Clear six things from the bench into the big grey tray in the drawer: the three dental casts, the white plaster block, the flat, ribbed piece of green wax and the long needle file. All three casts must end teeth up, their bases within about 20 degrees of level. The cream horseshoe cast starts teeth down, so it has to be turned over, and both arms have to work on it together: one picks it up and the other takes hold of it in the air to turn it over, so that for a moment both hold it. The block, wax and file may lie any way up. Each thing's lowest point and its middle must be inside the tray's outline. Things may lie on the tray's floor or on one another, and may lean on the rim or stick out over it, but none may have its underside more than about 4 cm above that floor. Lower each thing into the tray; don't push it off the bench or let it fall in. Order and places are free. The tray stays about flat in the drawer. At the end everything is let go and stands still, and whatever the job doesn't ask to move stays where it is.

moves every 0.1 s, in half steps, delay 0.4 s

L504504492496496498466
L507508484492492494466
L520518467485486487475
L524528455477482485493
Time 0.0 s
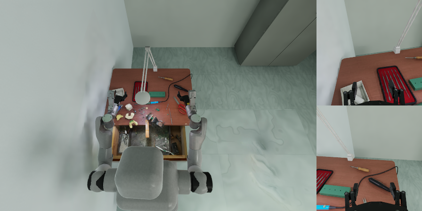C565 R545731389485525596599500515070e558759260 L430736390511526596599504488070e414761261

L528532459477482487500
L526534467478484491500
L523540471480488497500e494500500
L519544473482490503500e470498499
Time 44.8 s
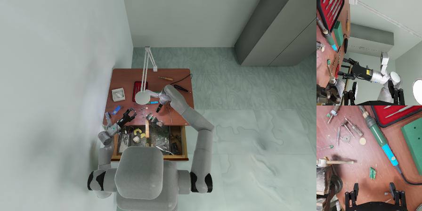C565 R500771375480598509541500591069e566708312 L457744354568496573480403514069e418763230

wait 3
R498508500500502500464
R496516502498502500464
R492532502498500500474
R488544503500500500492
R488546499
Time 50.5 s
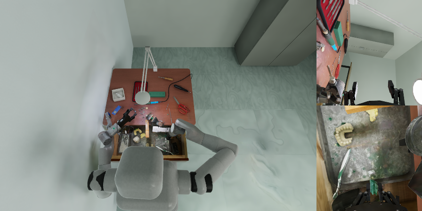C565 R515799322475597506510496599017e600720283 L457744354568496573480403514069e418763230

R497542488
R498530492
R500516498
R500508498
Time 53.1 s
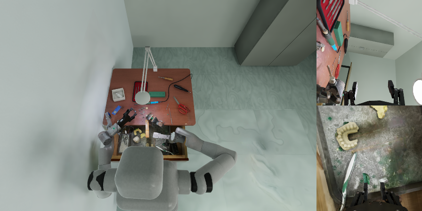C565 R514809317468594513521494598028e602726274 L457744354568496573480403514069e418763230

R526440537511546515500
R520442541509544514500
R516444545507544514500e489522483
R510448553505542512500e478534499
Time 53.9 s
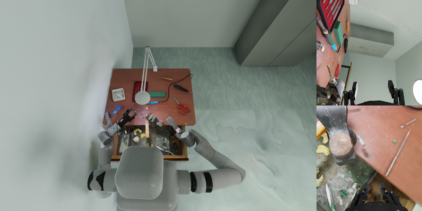C565 R525783336470581551579491561028e606728254 L457744354568496573480403514069e418763230

R499468564506532510500
R496484550504522506500
R490496534502512506500
R493500518502506504500e499494518
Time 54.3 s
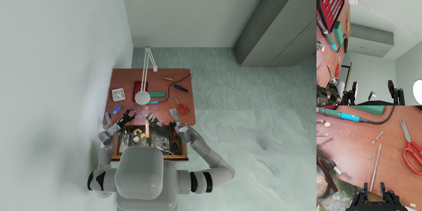C565 R527775349481577561594496534028e597739257 L457744354568496573480403514069e418763230

R498498506e509488512
R502496502
R500496502
hold
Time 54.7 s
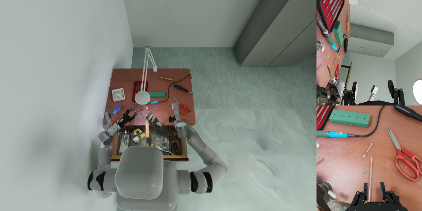C565 R527773357486575564598500521028e591743262 L457744354568496573480403514069e418763230

hold
R496506504500498500492
R494514506500500500492
R491528512500500500494
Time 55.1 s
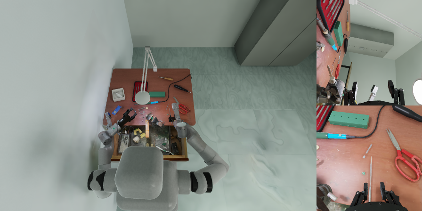C565 R527773357487575565598500520028e592742263 L457744354568496573480403514069e418763230

R487540515
R491542516
R493536514
R494524510
R496518508
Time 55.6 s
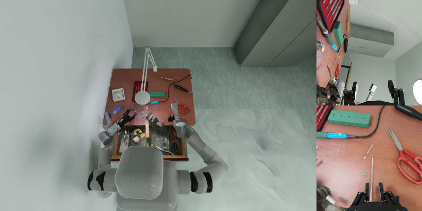C565 R526776359486575565598500520020e591742264 L457744354568496573480403514069e418763230

R498508504
hold
hold
hold
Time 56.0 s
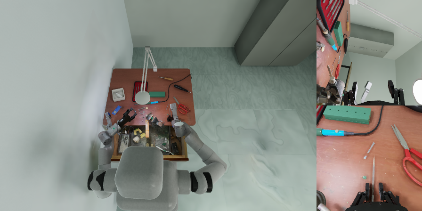C565 R525783361486575565598500520020e590743264 L457744354568496573480403514069e418763230

R498504502500502500495
R498508502500502500495
R500510500500500500492
R500510498500500500493
R502510498500500498494
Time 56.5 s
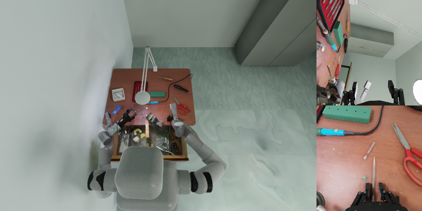C565 R525784362486575565598500520020e590743265 L457744354568496573480403514069e418763230

R500510496498500498495
R500510496498500500495
R498508496498500500495
R498486490498496500500
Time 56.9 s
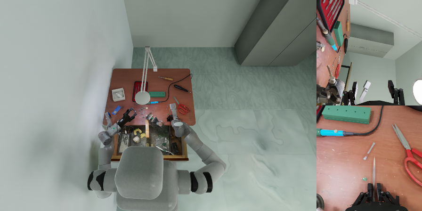C565 R524784362487574566598500519011e590744265 L457744354568496573480403514069e418763230

R501464482496494500500
R510448458496484500500
R515446437494474500506
R519466427494472500500
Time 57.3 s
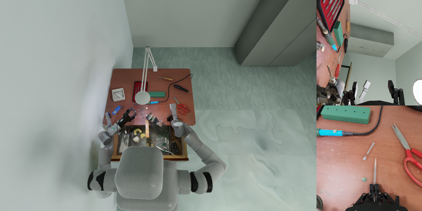C565 R524784362487575565598500520003e590743264 L457744354568496573480403514069e418763230

R519482429494476498500
R519498445494482498500e555438479
R512502461496488498500e543446488
R511502482498494498500
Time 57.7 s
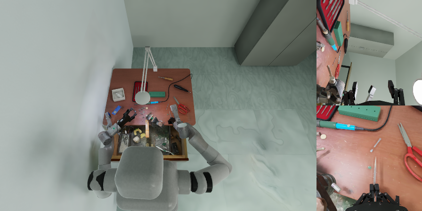C565 R525776353477577560594502533003e597738262 L457744354568496573480403514069e418763230

R502498494
hold
hold
hold
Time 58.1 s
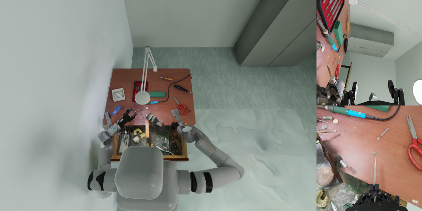C565 R527774343471579555590503543003e606728257 L457744354568496573480403514069e418763230

R501500486498496500500
R503502474498492500500
R505512446496482500500
R508522426494476500500
R504546412492476500500
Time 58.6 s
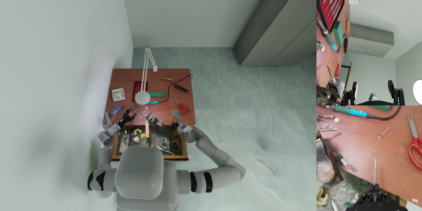C565 R527774342471579554590503544003e608726256 L457744354568496573480403514069e418763230

R496566406492476500500
R476584413494478500500
R461592428496480500500
R436592451498484504500
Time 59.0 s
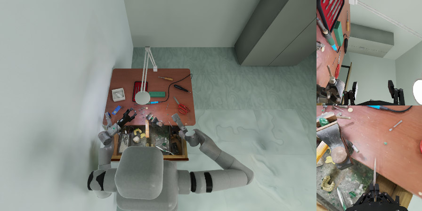C565 R527776332462579548583505556003e613718252 L457744354568496573480403514069e418763230

R421588470502488504500
R406580490508490504500
R400576501510490502500
R409572510508492502500
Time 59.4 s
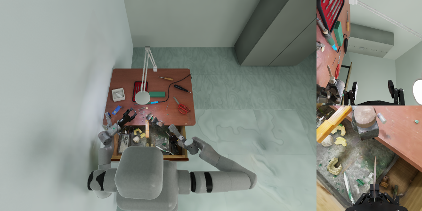C565 R523789320457580542574505567003e614715248 L457744354568496573480403514069e418763230

R419570514508494502500
R443560511506496502500
R462550506
R484536505
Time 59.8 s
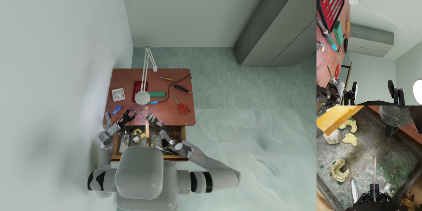C565 R505808317453577542568502573003e603734250 L457744354568496573480403514069e418763230

R492524502
R496512500
R498504498
R498500500
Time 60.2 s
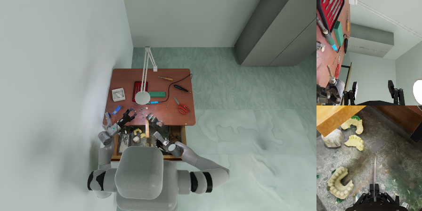C565 R496819319451575544567500575003e594743253 L457744354568496573480403514069e418763230

hold
hold
R498500500502498500514
R498500500502498500512
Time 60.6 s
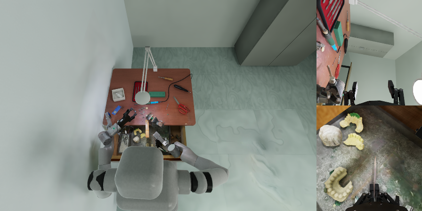C565 R495821319451575544567500574003e592744254 L457744354568496573480403514069e418763230

R500502498500500500509
hold
hold
hold
hold
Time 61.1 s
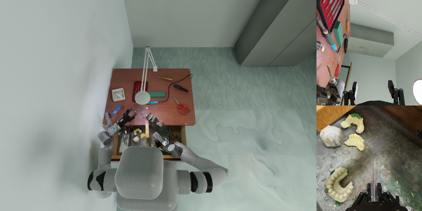C565 R495821319450575544566500575014e592744254 L457744354568496573480403514069e418763230

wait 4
R504484498
R508466494
R520432491500496502500
R533406488498494504500
R544388494500494504500
R548380496500494506500
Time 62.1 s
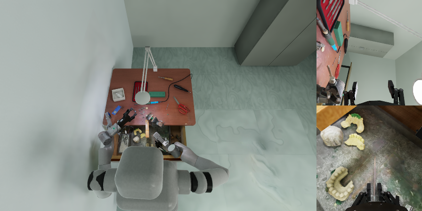C565 R495819319450575544566500575014e594743253 L457744354568496573480403514069e418763230

R544392498500494504500
R540406500500496502500e541436486
R528432501e527456487
R520456499
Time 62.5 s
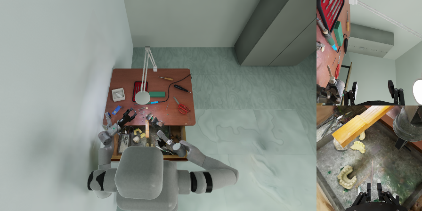C565 R500804317447574541564503576014e602735252 L457744354568496573480403514069e418763230

R508482494
R502494498
hold
hold
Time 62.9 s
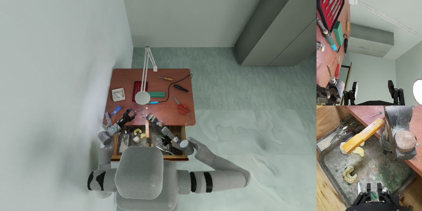C565 R508784317444573540563506578014e611722250 L457744354568496573480403514069e418763230

hold
hold
hold
hold
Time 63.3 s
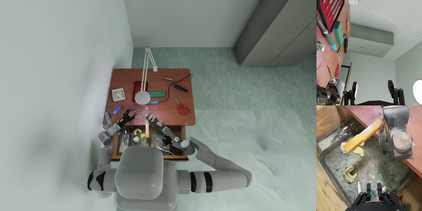C565 R509783317444573540563505578014e612720250 L457744354568496573480403514069e418763230

hold
hold
hold
hold
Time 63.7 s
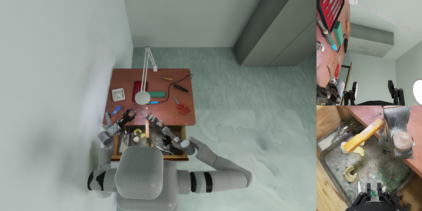C565 R509783316444573539562505578014e612720250 L457744354568496573480403514069e418763230

hold
hold
hold
hold
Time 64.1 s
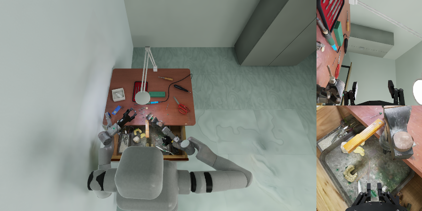C565 R509783316444573539562506578014e612720250 L457744354568496573480403514069e418763230

done
